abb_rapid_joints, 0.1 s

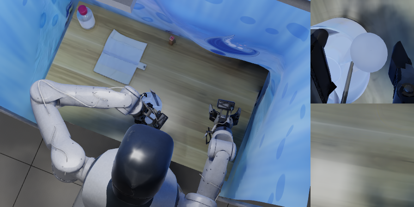R joints -89 -79 92 -127 -77 -4 63, 456 -231 214, 81 15 -57, 18 -98 1, 121. L joints 14 -43 0 -117 35 -32 -52, 297 59 164, -2 -40 -92, -96 25 -9, 50. Camera 48 -66 2041, 17 7 -98, 36 -93 0
T_ROB_R: MoveAbsJ [-89.4,-79.3,91.6,-126.9,-76.9,-4.2,62.8], vmax, fine, tool0;
T_ROB_R: g_MoveTo 120.6;
T_ROB_L: MoveAbsJ [14.1,-42.8,0.3,-117.5,34.7,-31.8,-51.7], vmax, fine, tool0;
T_ROB_L: g_MoveTo 49.8;

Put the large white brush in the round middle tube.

T_ROB_L: MoveAbsJ [18.7,-42.2,-0.9,-114.6,39.7,-34.2,-48.9], vmax, fine, tool0;
T_ROB_L: g_MoveTo 48.6;
